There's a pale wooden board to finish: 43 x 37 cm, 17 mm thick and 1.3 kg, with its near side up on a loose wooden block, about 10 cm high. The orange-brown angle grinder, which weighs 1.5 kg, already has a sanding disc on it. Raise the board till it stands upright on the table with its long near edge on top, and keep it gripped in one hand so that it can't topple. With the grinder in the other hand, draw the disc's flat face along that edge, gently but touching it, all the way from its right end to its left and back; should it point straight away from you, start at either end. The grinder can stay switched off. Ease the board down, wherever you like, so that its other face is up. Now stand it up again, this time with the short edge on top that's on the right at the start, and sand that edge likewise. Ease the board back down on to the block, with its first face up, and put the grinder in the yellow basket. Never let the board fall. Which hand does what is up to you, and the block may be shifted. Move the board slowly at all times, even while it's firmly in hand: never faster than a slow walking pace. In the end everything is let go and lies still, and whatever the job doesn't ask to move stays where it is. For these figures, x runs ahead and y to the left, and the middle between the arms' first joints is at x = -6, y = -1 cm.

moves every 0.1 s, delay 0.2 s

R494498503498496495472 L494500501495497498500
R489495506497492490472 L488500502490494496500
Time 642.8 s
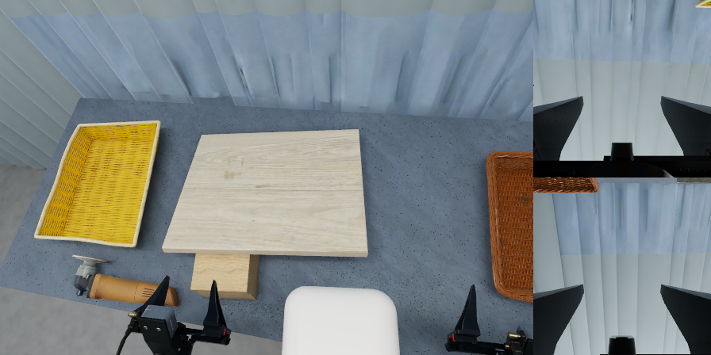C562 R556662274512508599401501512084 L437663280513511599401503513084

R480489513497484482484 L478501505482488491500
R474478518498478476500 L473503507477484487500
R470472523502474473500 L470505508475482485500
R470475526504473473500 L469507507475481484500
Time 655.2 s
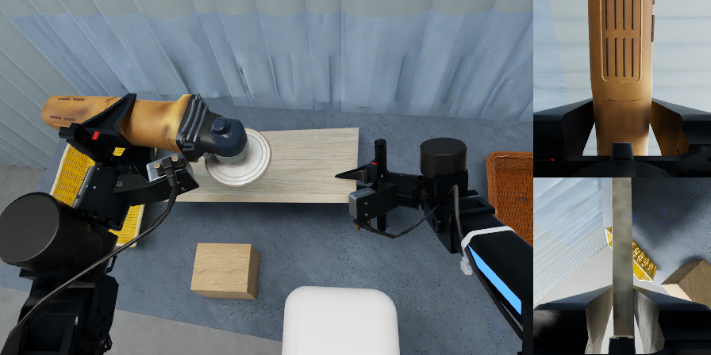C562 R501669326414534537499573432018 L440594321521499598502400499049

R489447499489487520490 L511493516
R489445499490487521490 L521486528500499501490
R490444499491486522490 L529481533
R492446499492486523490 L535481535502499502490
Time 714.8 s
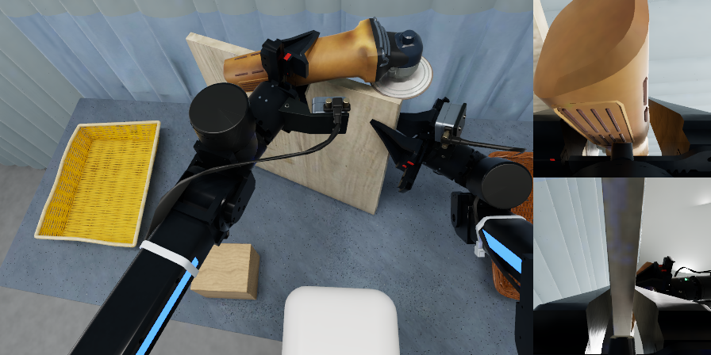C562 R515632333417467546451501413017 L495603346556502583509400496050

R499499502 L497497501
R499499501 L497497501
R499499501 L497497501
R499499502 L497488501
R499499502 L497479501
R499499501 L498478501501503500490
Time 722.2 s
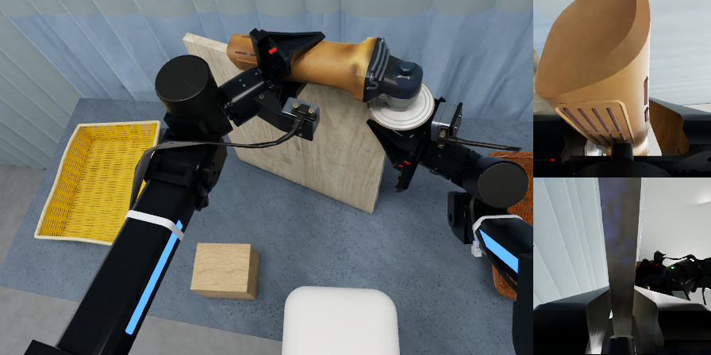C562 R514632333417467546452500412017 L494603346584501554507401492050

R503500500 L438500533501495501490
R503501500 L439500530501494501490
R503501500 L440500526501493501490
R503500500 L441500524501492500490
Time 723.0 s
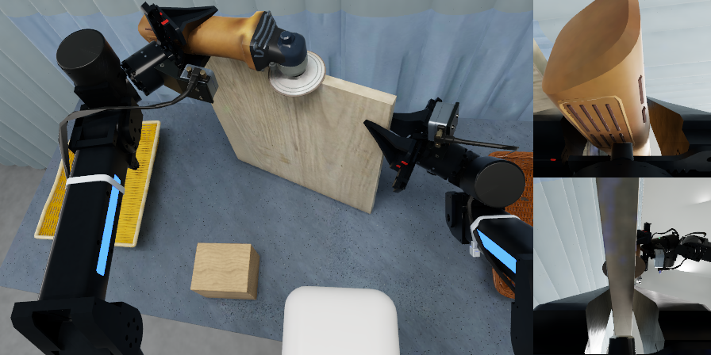C562 R513632333417467545453498412017 L454603366576502565509401493049

R504500501 L437498520501486500490
R504500501 L436498520501486500490
R504500501 L435497520501484500490
R504500501 L434496519501483500490
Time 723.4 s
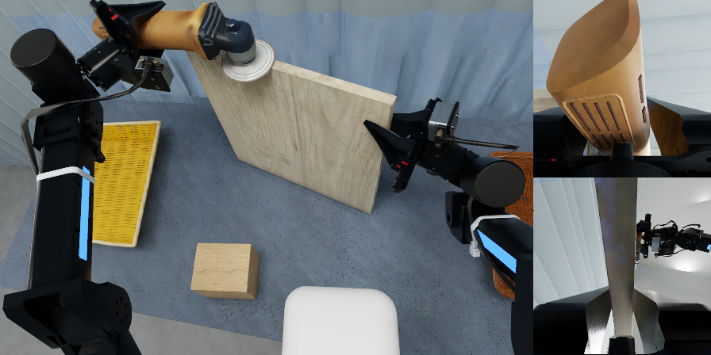C562 R513632333417467545453498412018 L434604374567502574510401494048

R504500501 L444496516501485500490
R504500501 L455496512502487500490
R504499501 L475497507502492500490
R504499501 L489496504502495500490
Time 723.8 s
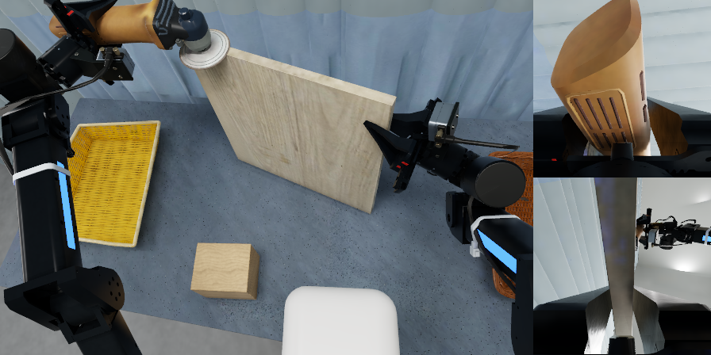C562 R513632333417467545453498412018 L414604380555503584511401497047

R504500502 L504496500502499500490
R504500502 L515497497502502500490
R504499501 L534498492502507500490
R504499501 L554499488502513500490
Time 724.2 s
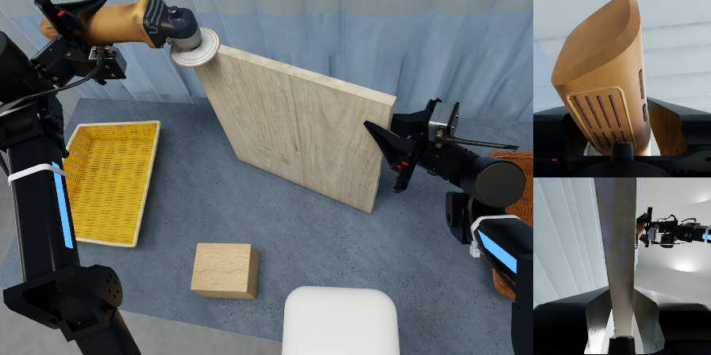C562 R513632333417467545453498412018 L413604380553503585511401497048

R504499501 L570499483501518501490
R503499501 L587500479501524501490
L601501473501531501490
R493499497 L613501467501536501490
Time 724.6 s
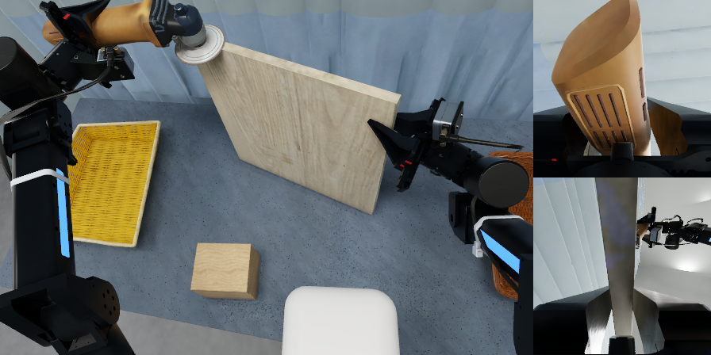C562 R516632334418467547451497413017 L416604378545502589511401497048

R489499495503497498490 L623500460501541502490
R486500494503496498490 L631500455500544502490
R486500493503496498490 L632500451500545502490
R484499492503495497490 L625500449501543502490
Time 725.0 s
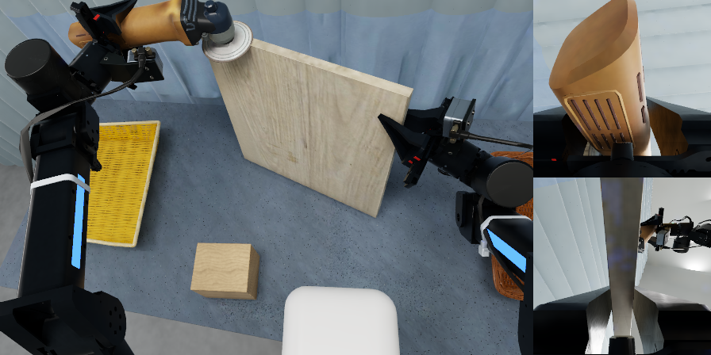C562 R519632335420467550448495415017 L429604376548501588510401496048

R485499492503495497490 L618500446501540501490
R485499492503495497490 L612501445499537500490
R486499492503495497490 L609499443500533500490
R487498493503496498490 L607498441500530500490
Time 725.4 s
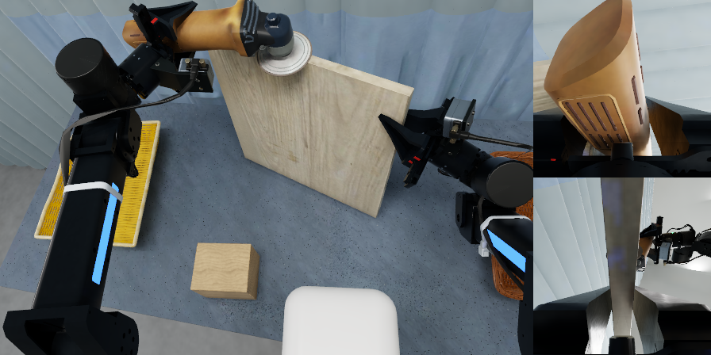C562 R519633335420467551448495415017 L453604369561501579510401494049

R489497494502496499490 L605499441500528499490
R492496495502497499490 L602499441500527499490
R494496497 L589498447500525499490
R495496498 L579500452499525499490
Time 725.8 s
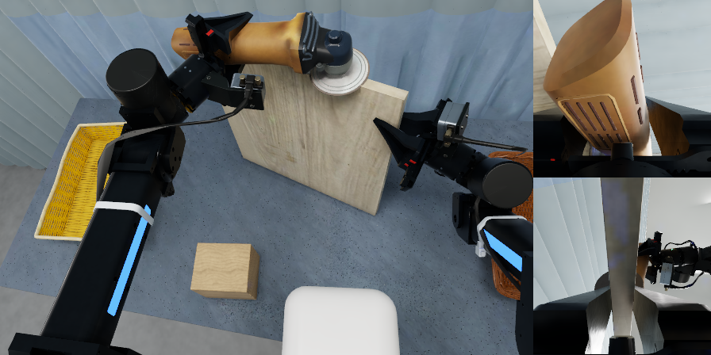C562 R517634334419468548450498414017 L475604358566501576510401493049

R497495499 L561500460500524500490
R499495500 L548500465500522500490
R500495501 L543500467500522500490
R500495501 L543500468500522500490
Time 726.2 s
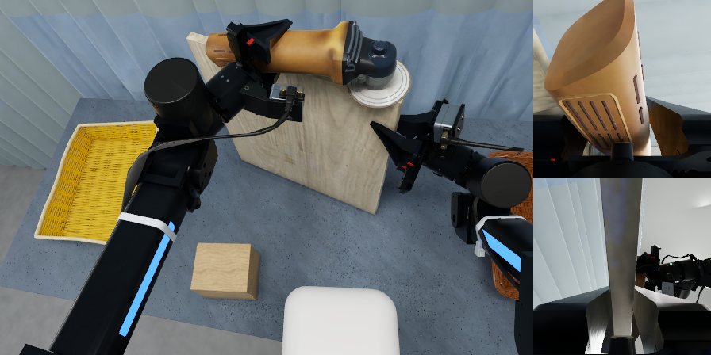C562 R516634333417469546452500412017 L486603353567501574510401493049

R500495501 L544500468500523500490
R500495501 L544500468500523500490
R500495501 L541499469500522500490
R500495502 L540500469500522500490
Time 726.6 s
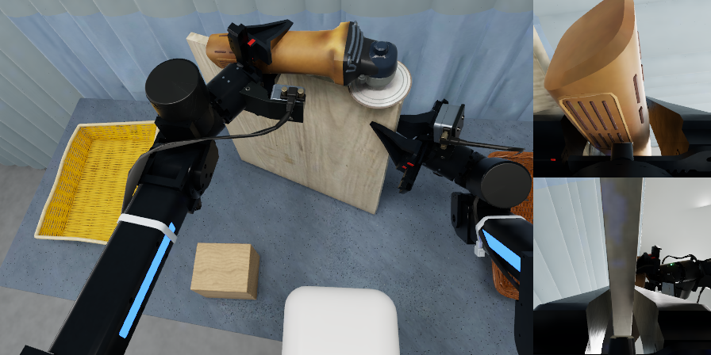C562 R515634333417469546452500412017 L487603353567501574510401493049

R500495502 L539500470500522500490
R501495502 L536500471500521500490
R501493502 L531500474500520500490
R502495504499502502490 L528500475500519500490
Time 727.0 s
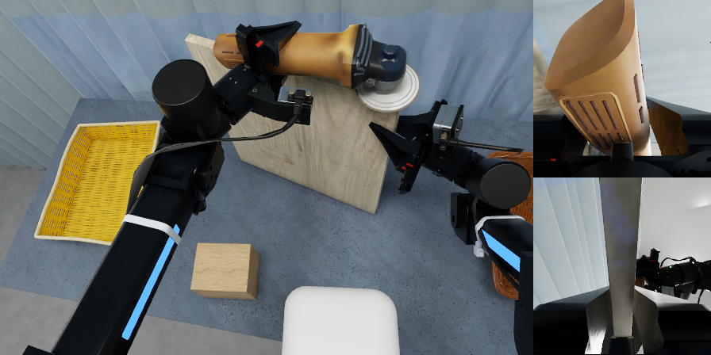C562 R515634333416469545453500412017 L490603351569501572510401492049

R502495504499502502490 L528500475500519500490
R502495504499502502490 L528500475500519500490
R502495504499502502490 L528500475500519500490
R502495504499502503490 L528500475500519500490
R502495504499502502490 L528500475500519500490
R502495504499502502490 L528500475500519500490
R502495504499502503490 L528500475500519500490
R502495504499502503490 L528500475500519500490
R502495504499502502490 L528500475500519500490
R502495504499502502490 L500500500500500500490
R502495504499502502490
R502495504499502503490 L502500498
R502495503499502503490 L503500496500504500490
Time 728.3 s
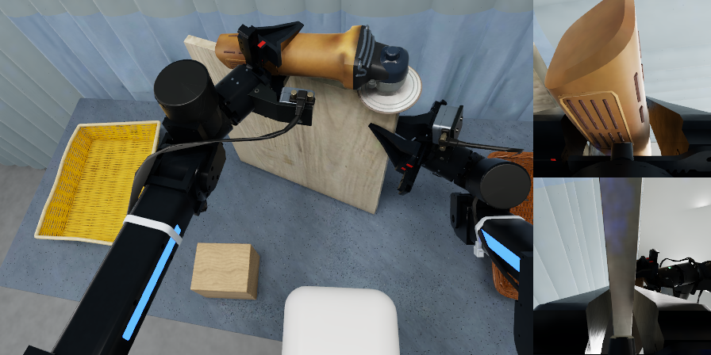C562 R515634333416469545453500412017 L490603352568501574510401492049

R502495503499502503490 L503500496500504500490
R502495503499502503490 L503500496500504500490
R502495503499502502490 L503500496500504500490
R502495503499502502490 L503500496500504500490
R502495504499502503490 L503500496500504500490
R503495504499502503490 L503500496500504500490
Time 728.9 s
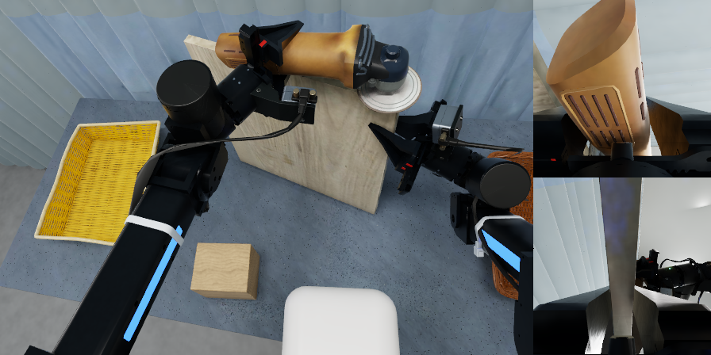C562 R515634333416469545453500412017 L490603352567501574510401492049

R504495504499502503490 L504500496500504500490
R504495504499502503490 L504500497500503500490
R504495504499503503490 L504500497
R504495504499503503490 L504500497
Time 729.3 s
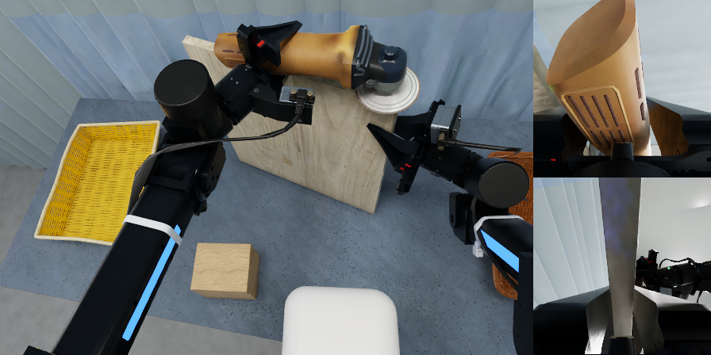C562 R514634333416469545453500412017 L489603352568501573510401492049

R504495504499503503490 L504500497
R504495504499503503490 L504500497
R505495504499503503490 L504500497
R505495504499503503490 L508498495501502501490
R504495504499503503490 L511497492501502502490
R504495504499503503490 L515495490502502504490
R505495504499503503490 L518494488503502505490
R505495505499503503490 L521495487502503505490
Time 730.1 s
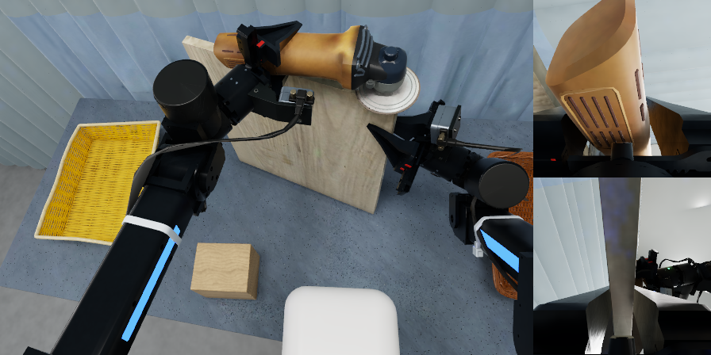C562 R514634333416469544453500412017 L489603351568501573511401492049

R505495505499503503490 L523497486501503504490
R505495505499503503490 L519500488
R505495505499503503490 L515501491
R505495505499503503490 L509502495
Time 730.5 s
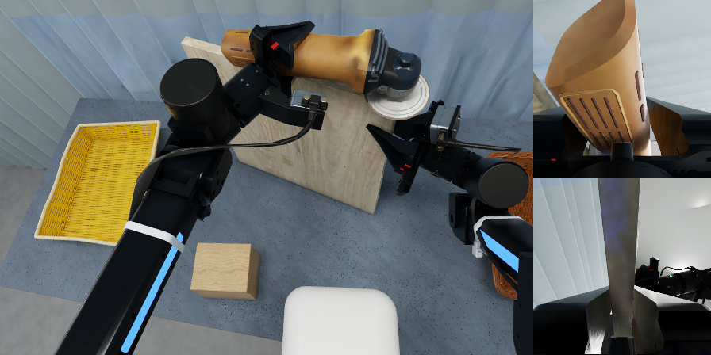C562 R514634332416469544454500411017 L495600347569502572516402487048

R505495505500503503490 L505503498
R505495505500503502490 L504503499
R506495505500503502490 L504503499
R505495505499503503490 L504503499
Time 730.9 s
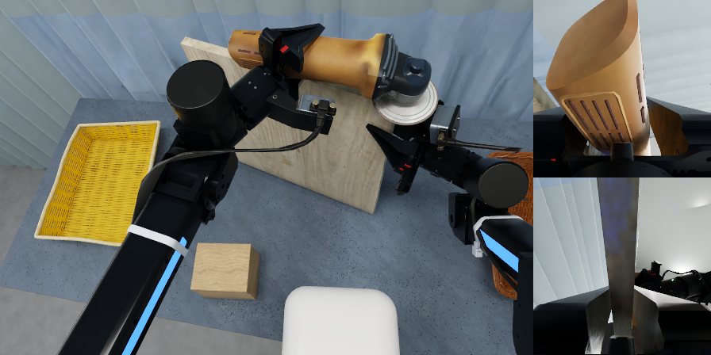C562 R514634332416469544454500411017 L496600346570502571517402487048

R505495505499503502490 L504503499
R505495505500503502490 L503503500
R505495504500503502490 L502502500
R506495504500503503490
R505495504500503503490
R505495504500503503490
R505495504500503502490
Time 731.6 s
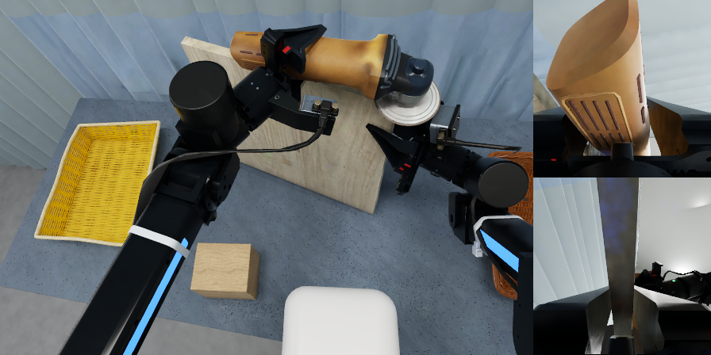C562 R514634333416469544454499411017 L497600346570503571517402488048

R505495504500503502490
R505495504500503502490
R505496504500503502490 L496473504500499499490
R505496504500503502490 L491445507500498499490
R505496504500503502490 L468432508501493498490
R505496503500503502490 L441424509505487495460
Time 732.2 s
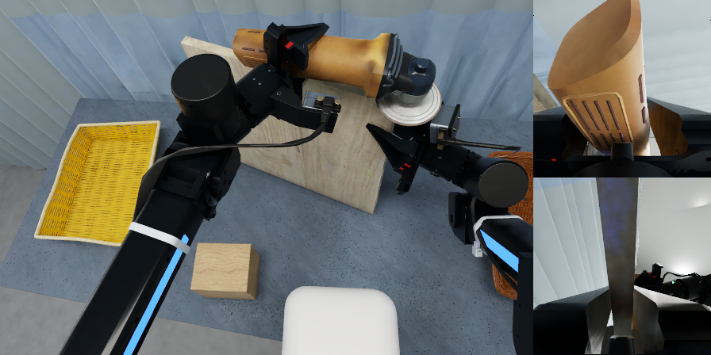C562 R514634333416469544454499411017 L498600347571508570519402492047

R505496502 L413425515509477493460
R505496501 L394431522512468492460
R501490503502502499490 L389449521509464491490
R498483505502502497490 L393459515508465491490
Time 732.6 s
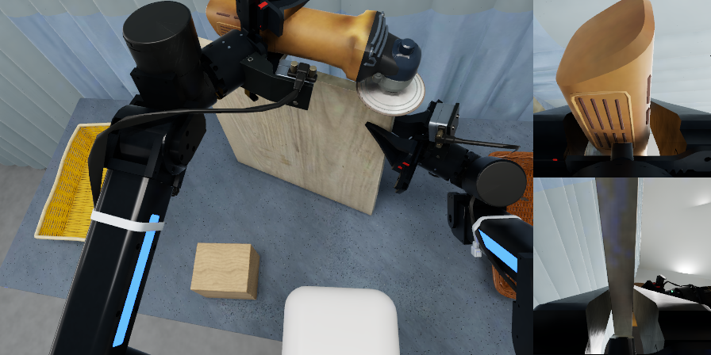C562 R514634333417469546453497412017 L487588348569515571522402499047

R488474511500502492490 L399464507508467490490
R480467514500502488490 L401465502509468489490
R490473511498505491490 L404469499509469488490
R504482507497508496490 L406471499509470487490
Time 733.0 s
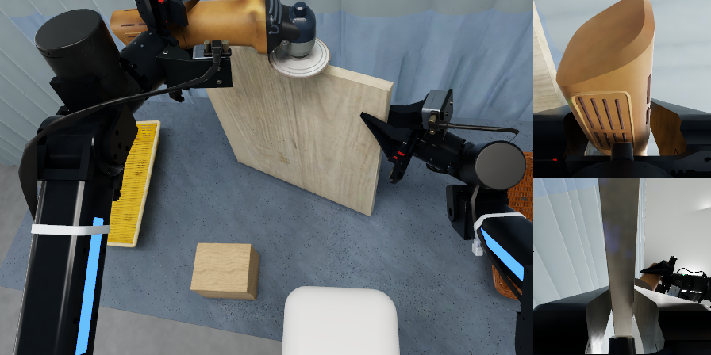C562 R510630337416476548452494413017 L455591355541520589518403513047

R518490503495510499490 L404477500509471486490
R525492501494511501490 L405483500508472486490
R526492496495511501490 L410489499506474485490
R525489494496510501490 L415493499505476484490
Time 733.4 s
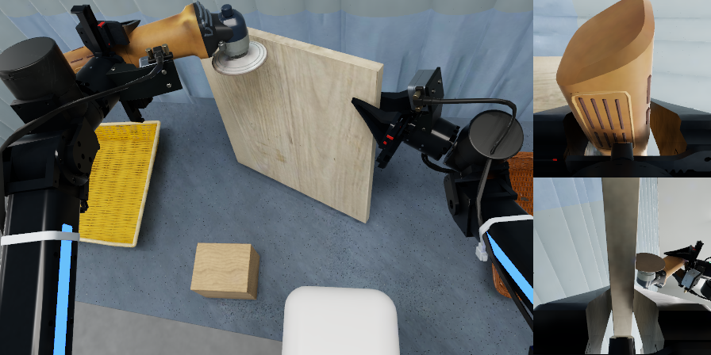C562 R510628340420487559443484419017 L429601356519528594504404528047

R523487491497509500490 L421500500504479482490
R524486490497508499490 L424509500502482481490
R524487489497508499490 L427515500501483480490
R524488489498508498490 L429516499500484479490
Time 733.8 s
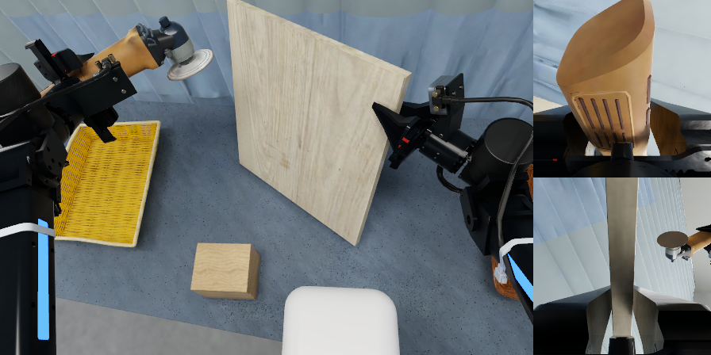C562 R518631339430498571433468433017 L405615357505539592480410539047

R523489488498507498490 L432516498500485479490
R523489488498506498490 L436517498500486478490
R522489487498506498490 L440517498501486478490
R522490487498507499490 L444518498501487477490
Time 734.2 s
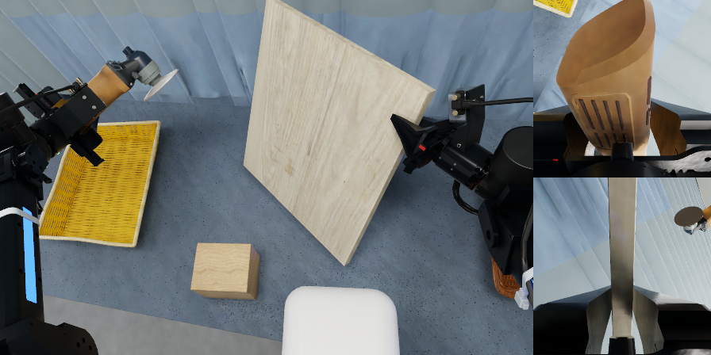C562 R525636334438513578427453450017 L383641355503557582447431550047

R521492487498506499490 L449522498500489477490
R520493487498506499490 L453527498499490477490
R519494486497505499490 L459532498498490479490
R519494487497505500490 L463535498497491479490
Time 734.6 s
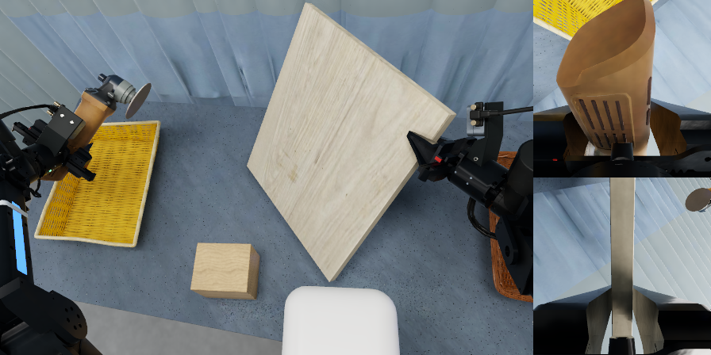C562 R530640329444524579426443464017 L369660354507567574426454549047

R519495488498504501490 L472538500496493481490
R518496488498504501490 L478540501496495482490
R516497489498503502490 L486527502499497486490
R515497490497503503490 L491514503501498490490
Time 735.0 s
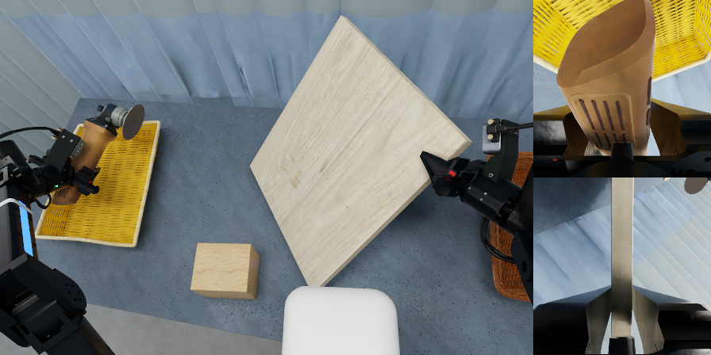C562 R535645322448535578428434481017 L360686352515578561413481545047

R514497492497502504490 L491490504506499494490
R513497492497501504490 L489473507510500497490
R513497494498500505490 L487466507512499498490
R513497496498500506490 L486468506512499498490
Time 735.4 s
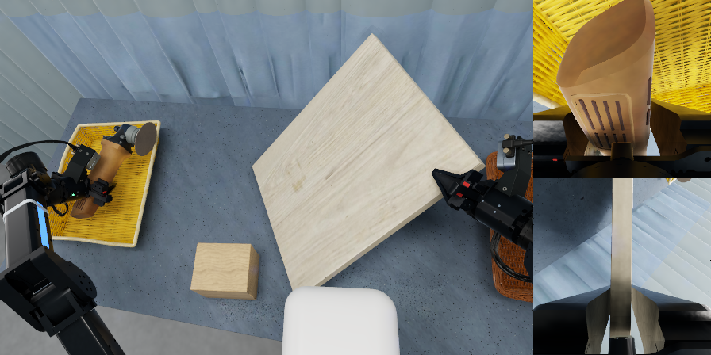C562 R540651317450544575433425499018 L361702350521583552411495545047

R512497498498500507490 L488471504510499497490
R511497499498500507490 L488470504510499497490
R511496500499500508490 L490472504509499497490
R511496501500501508490 L496480505507501498490
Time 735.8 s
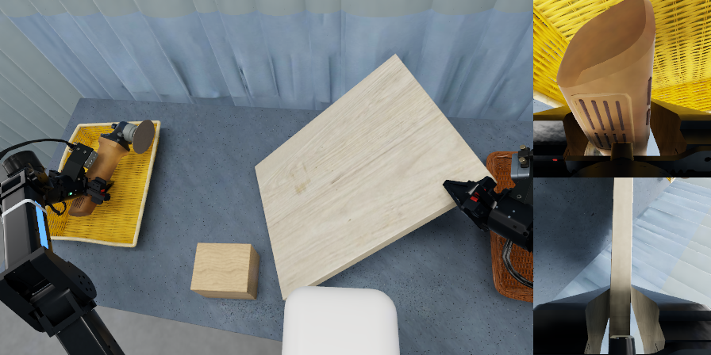C562 R544656314450549571443419516018 L359700351520582554411493544047

R510495501500501508490 L502488505505502498490
R510494501501502508490 L506494504503502498490
R509495501501503508490 L505498502
R509495501501503508490 L503500501
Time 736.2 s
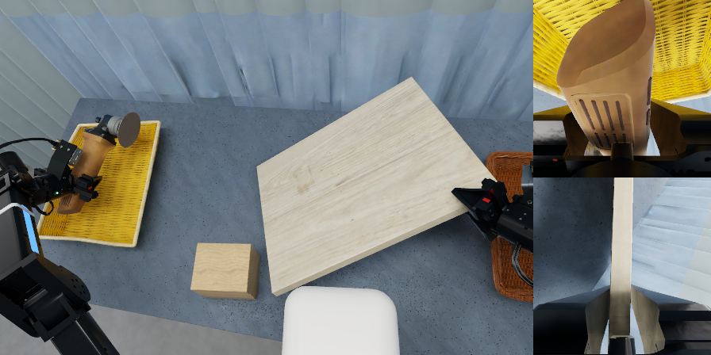C562 R549661313449553568456416532018 L356694352521577560410492542047

R507492502503502506490
R505489503505500504490 L496501498
R503485505508498501490 L496500498
R502482507511496499490 L497500499
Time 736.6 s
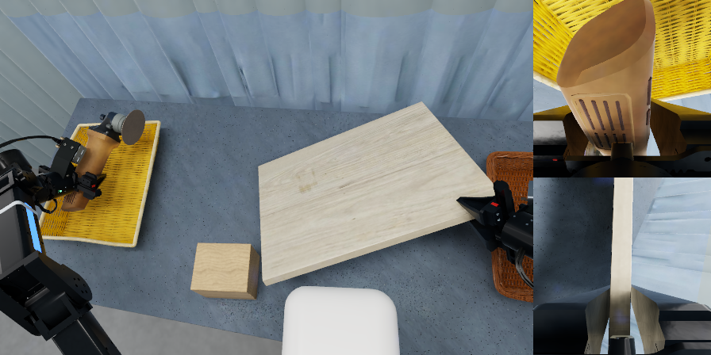C562 R551666311449555566469417546018 L358694353523577560410492544047

R502481507512496498490
R502481507512495498490
R502480508512495498490
R502480508512495497490
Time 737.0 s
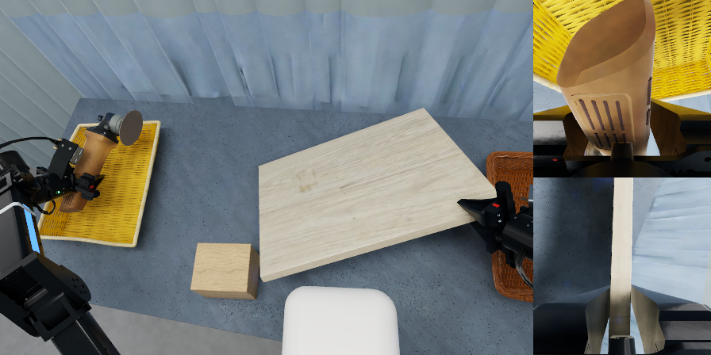C562 R551667310449556566472417548018 L357694352523577560410493543047

R501482507511496498490
R500485506509497499490
R500490504505498499490
R500495502
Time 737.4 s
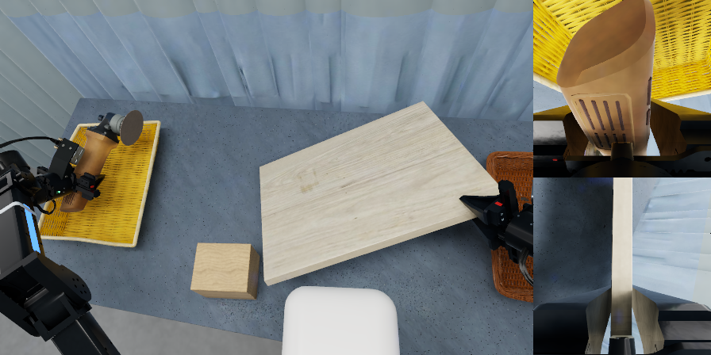C562 R552664311449552568469415542017 L358694352523577560410493543047

R500496502
R500497501
R500497501
R500497501
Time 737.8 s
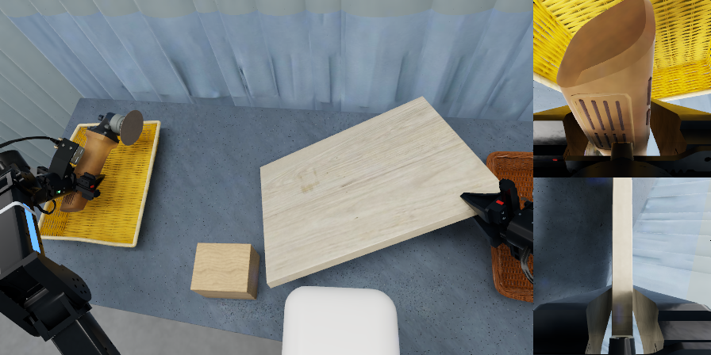C562 R552663312448551569468414539017 L358694353522577560410492543047

R500498501
R499498501
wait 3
R499498499499501502490 L498509499498498500490
R499499497498502502490 L496517498497496499490
R497499494495505503490 L493531497495494498490
R495500490493507504490 L491545495493492497490
R494503486491509505490 L491555493492492497490
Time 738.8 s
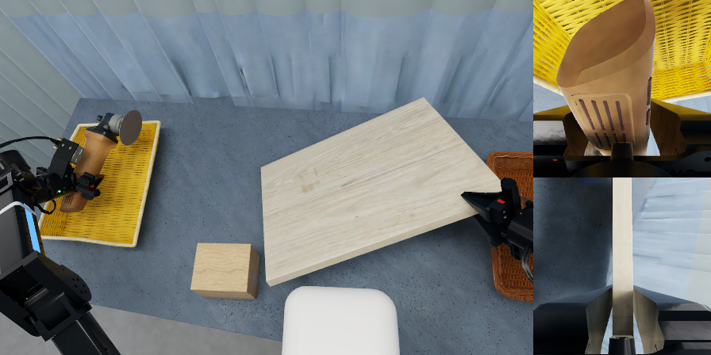C562 R552662312449551569470414540017 L357695353521577560409493541047

R493506483490510505490 L492557491492492498490
R490506480491511504490 L494548493495494499490
R488506477492511504490 L496538496498496500490
R487507476493511503490 L497527500
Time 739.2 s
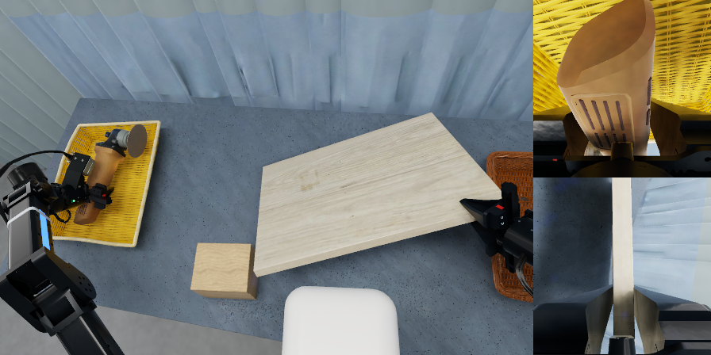C562 R550661307454553571478416549018 L355712350519582555406499533047

R486508475494510503490 L498521501
R486508475496510502490 L499514499500500501507
R486509476497509502490 L501510497
R486509477497509501490 L501508496499500500514
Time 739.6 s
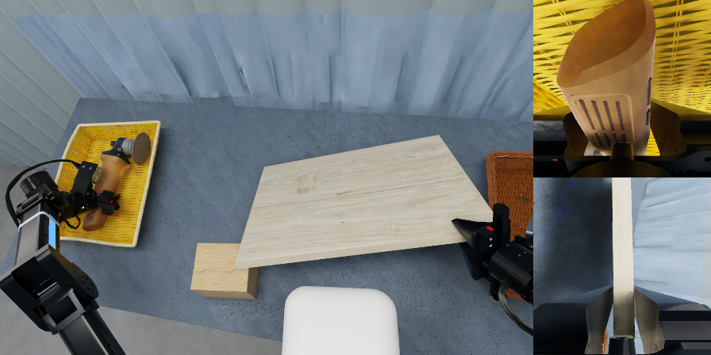C562 R545661299460556573488418556018 L354719350517582555405499531047

R485508478498509501490 L501508496
R485509478499509501490 L500511492496499501496
R485510478499509501490 L498535478487496502490
R485511480499509501490 L501560467479494499500
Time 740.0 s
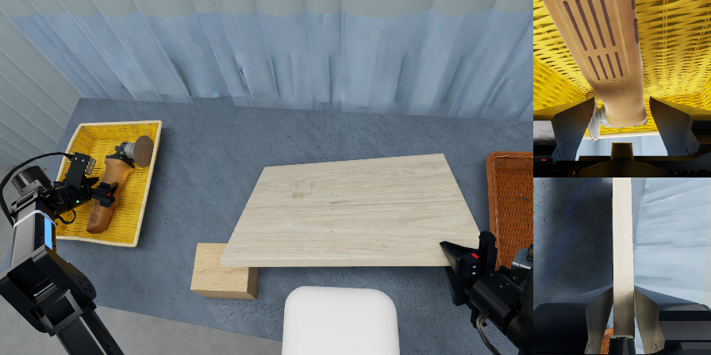C562 R539662290466555576496418557018 L354708356519572566406494534057

R485512481500509500490 L501561466479494499500
R485514486501509500490 L500558467480494500510
R486515491502510499490 L500557467480494500510
R489516503504509499490 L499554468481494500516
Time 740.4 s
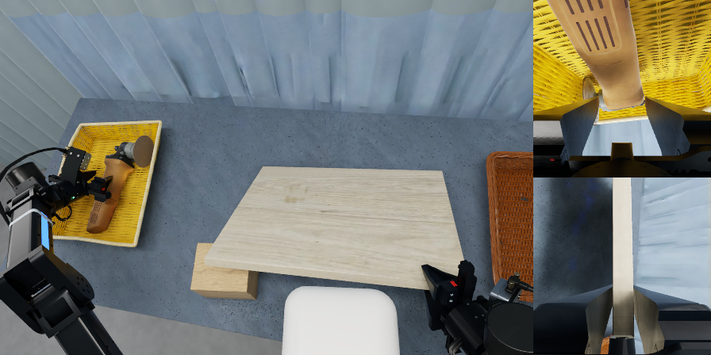C562 R531665282470555578502418558017 L355706357520571568407493535051

R492517513506507498490 L499553469481494501511
R495516520507505497490 L497544463481494500507
R497514524508505496490 L495535458480494500500
R499514525508504496490 L493519448481494500500
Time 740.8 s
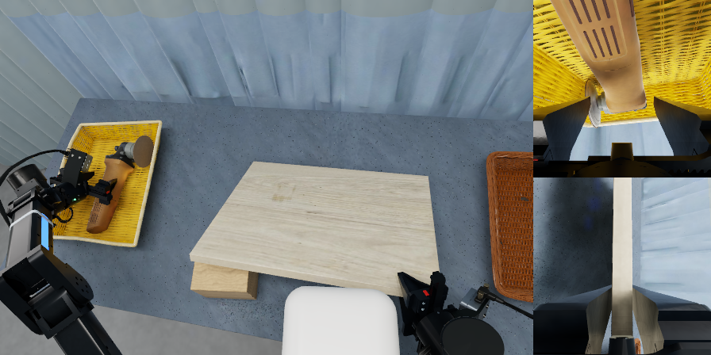C562 R522670282469552580506417556017 L355707356520571568406493535069

R500513526508503495490 L494510441481494500500
R500512526508502495490 L499505438481495500500
R500512526508503495490 L503506438480495499500
R499511526508503496490 L510509437480495498500
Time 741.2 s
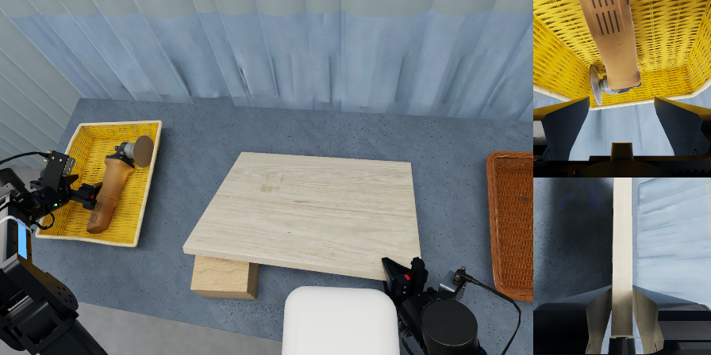C562 R518676290466547581505414551017 L353693347518571568406492534070

R497510525507501496490 L514511436480495498500
R499513512507502496490 L513518444480495498500
R503515500508504496490 L512526452480496497500
R507518493507505497490 L508541462479496497500
